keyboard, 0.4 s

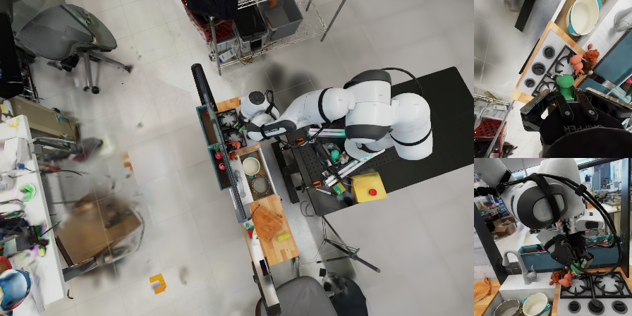R 22 1084 371, -18 98 -2, -59 -13 -80, 28. Camera 1360, 0 99 16, 100 0 0

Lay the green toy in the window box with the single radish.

> a48 r42 s10 q10 j7 x28
